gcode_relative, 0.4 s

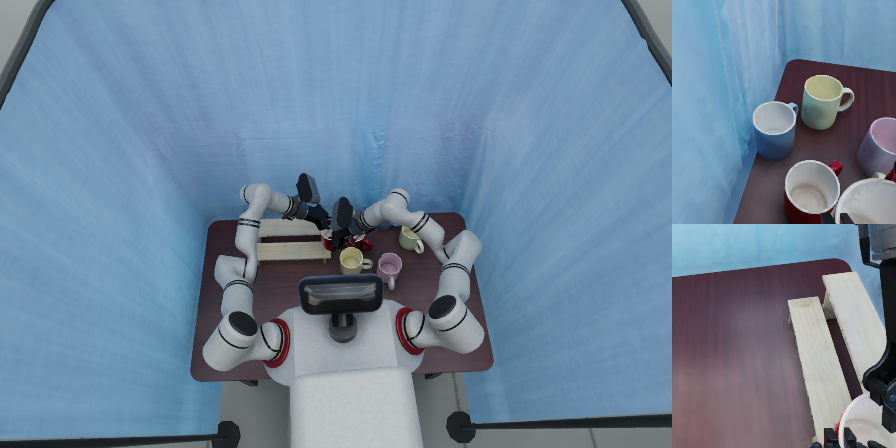R 361 11 212, 9 55 -83, 99 -17 0, 7. L 433 6 214, 11 -63 -77, -99 -17 0, 7. Camera -191 22 1387, 46 -3 -89, -7 -100 -1

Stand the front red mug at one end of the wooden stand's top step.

T1 G91 G1 X0.1 Y0.8 Z1.2 A0.4 B0.1 C-0.2 S25.0
T2 G91 G1 X0.2 Y0.3 Z0.2 A0.1 B0.0 C0.1 S0.0
